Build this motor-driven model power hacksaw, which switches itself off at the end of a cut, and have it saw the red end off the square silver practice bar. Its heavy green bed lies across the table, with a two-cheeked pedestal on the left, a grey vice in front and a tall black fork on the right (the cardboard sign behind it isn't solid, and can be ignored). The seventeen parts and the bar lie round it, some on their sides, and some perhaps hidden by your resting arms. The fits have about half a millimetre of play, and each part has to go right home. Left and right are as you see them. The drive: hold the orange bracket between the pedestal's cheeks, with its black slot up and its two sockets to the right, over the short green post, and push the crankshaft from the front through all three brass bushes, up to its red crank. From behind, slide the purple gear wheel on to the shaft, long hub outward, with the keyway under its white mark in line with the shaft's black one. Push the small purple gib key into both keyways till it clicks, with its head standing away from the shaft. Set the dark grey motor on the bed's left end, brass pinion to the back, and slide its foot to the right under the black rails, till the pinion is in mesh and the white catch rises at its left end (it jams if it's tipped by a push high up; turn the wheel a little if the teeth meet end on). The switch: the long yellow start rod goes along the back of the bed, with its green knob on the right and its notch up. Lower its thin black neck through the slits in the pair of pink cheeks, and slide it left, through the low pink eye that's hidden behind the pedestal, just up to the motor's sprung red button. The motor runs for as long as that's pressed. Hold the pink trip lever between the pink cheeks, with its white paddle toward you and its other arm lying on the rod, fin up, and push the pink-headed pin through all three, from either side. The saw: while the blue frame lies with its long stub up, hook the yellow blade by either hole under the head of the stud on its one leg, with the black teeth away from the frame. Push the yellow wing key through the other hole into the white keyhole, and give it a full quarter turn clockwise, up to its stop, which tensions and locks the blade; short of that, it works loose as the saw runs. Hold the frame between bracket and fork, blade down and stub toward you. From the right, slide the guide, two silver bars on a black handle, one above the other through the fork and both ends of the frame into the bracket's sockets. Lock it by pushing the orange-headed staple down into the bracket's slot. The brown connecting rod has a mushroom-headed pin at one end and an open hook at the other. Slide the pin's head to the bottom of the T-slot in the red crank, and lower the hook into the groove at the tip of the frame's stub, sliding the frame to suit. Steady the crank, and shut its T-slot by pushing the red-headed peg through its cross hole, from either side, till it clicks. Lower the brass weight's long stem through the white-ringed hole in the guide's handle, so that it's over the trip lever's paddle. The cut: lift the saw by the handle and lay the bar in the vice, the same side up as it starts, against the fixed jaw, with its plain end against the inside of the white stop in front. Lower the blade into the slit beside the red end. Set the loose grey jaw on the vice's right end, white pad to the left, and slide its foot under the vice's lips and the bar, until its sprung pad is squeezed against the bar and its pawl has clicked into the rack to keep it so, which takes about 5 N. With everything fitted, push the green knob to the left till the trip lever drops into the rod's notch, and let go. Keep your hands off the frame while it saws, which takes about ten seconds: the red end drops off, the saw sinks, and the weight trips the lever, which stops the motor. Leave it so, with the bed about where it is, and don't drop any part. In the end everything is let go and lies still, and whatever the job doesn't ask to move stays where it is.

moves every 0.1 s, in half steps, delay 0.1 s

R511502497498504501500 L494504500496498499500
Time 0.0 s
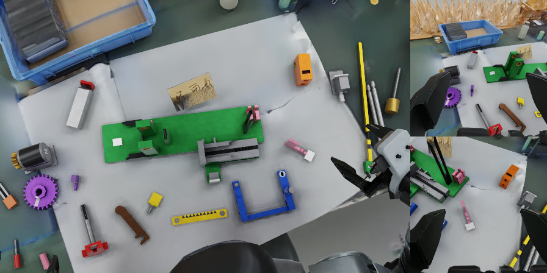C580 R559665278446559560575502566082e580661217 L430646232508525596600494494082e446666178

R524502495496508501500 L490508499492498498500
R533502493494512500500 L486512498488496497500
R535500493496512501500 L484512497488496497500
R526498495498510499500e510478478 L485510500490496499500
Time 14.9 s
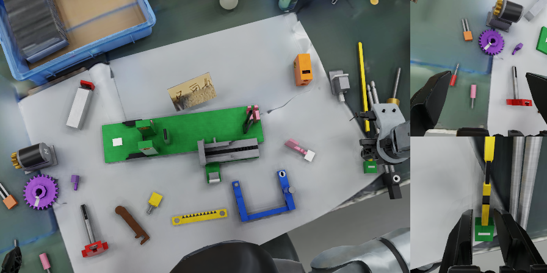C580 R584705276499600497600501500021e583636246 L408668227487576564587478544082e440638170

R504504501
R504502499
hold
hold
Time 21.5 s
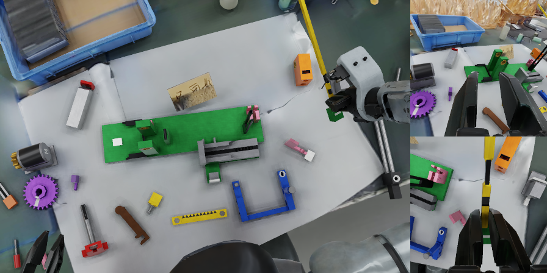C580 R553672299465589528585519548007e581625249 L437655239526519595595479478021e455658164

R468484511509488511494 L523496507511510499500
R463478514511486512494 L527496508510514501500
R462478516514486510494 L529496508512514501500
R462478516514486510494 L529496508512514501500
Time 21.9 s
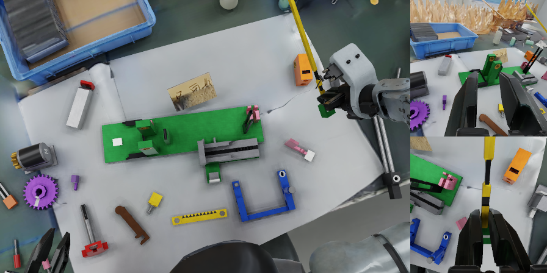C580 R549671300459587528582521554007e580625250 L439654240530513595594481473021e456660165

R469480514512488508494 L521498506508510500500
R469478514512488508494 L521498506506510500500
R467476513514488510494 L525496507509512498500
R459474513515484513494 L529494508513514499500
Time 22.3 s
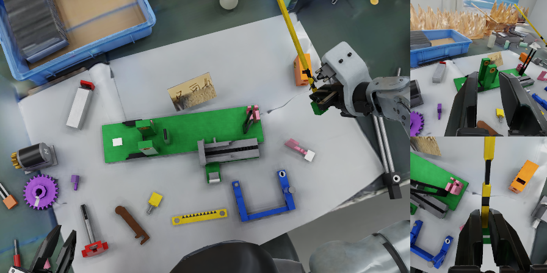C580 R545670301455585528578521559007e580625250 L442653241534508594593484467021e457662166

R458472515515484513494 L529494508512514501500
R461474514516484511494 L529496508512514501500
R461472512516484511494 L529496508512514501500
R460472509516484511494 L531496509513514499500
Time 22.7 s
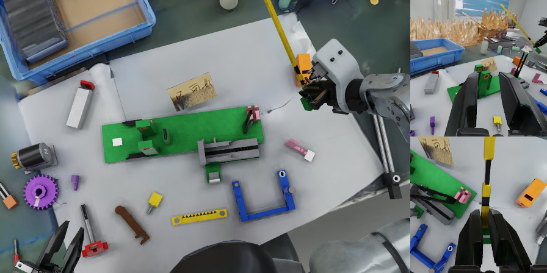C580 R539668302448580529571521568007e580626251 L446651242541499591591489459021e457665168

R456470508516482511494 L531494509513514499500
R456468508517482513494 L531494509514514502500
R460470507516484511494 L529494506512514501500
R460470507516484511494 L531494507512514501500
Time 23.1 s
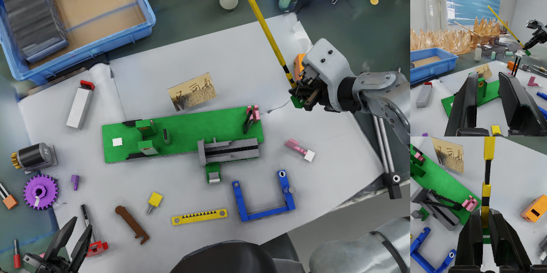C580 R534666302443577529564520574007e579627252 L449650243546493589588493454021e458667170

R459470505514484510494 L531494507512516501500
R458468502515482513494 L533494509515516500500
R458470502515482513494 L533494507515516500500
R464472502516484511494 L529496506513514499500
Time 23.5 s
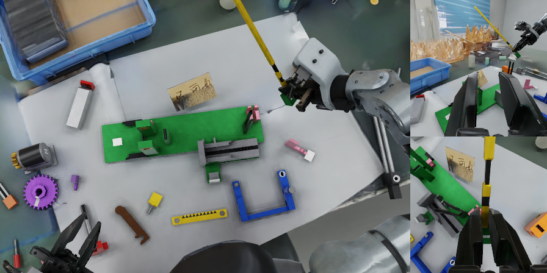C580 R528663302437573528557519580007e579628253 L453649245552486584585498447021e458670173

R465470500516484511494 L529494506512514501500
R461468499516482511494 L531494507512514501500
R459468499516480511494 L533492507514516502500
R459468497516480511494 L535492508514516502500
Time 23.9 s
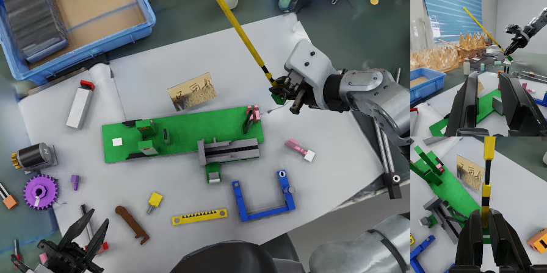C580 R524661301432568526549516586007e578629254 L457648246557480580582503442021e459672176

R468474497514484510494 L529494506512514501500
R466474494514484510494 L529494506512514501500
R464472494514482510494 L532492505515516500500
R461470491516480511494 L533492507516518501500
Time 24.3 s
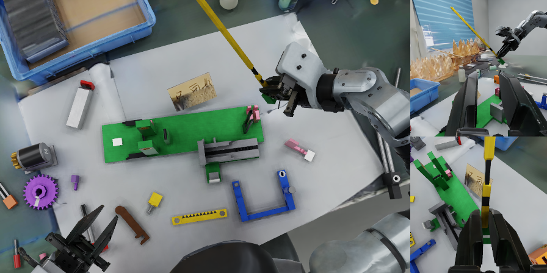C580 R518658300427564523540513591007e578630255 L461646247563474573577510437021e459675179

R461468491518480511494 L535494508515518500500
R469474493514484510494 L527496506510514501500
R469472491514484510494 L528496504510514501500
R468470489514482510494 L532492505514514502500
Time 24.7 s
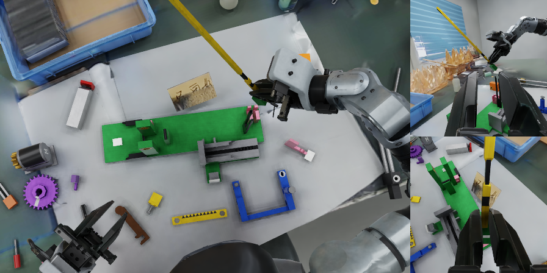C580 R514657298423561520532509594007e577631255 L464645249568469567573515433021e459677183

R463468485516478511494 L536490506516516501500
R463466485518478511494 L536490506516518501500
R472472490514484508494 L528494504510514501500
R474474488512484508494e493514509 L528496504512514501500
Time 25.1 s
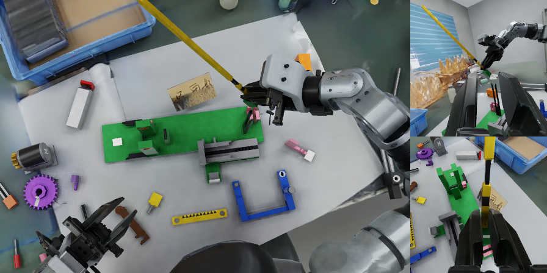C580 R510654296419557515521504598007e577632256 L469643250573464558567523430021e459679187

R469474485514480510494e493514509 L532494505514516502500e494504515
R468470480516478511494 L536490506518518501500e493504523
R470470481518480509494 L536490506516518503500
R469472477518478509494 L536490506516518501500
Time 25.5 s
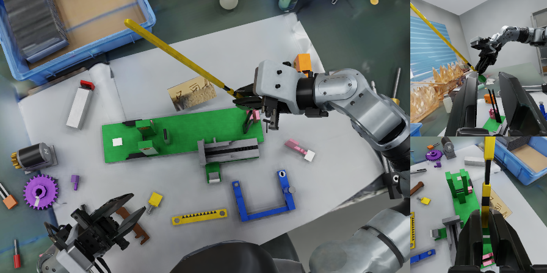C580 R506653293417554510512500599007e576633257 L472642251577461551563529428021e459680190

R467472476518476511494 L536490504516518501500
R467472476518476511494 L536490504516518501500
R471474477516478509494 L534492504516516503500
R472476473516478509494 L532494503514516502500
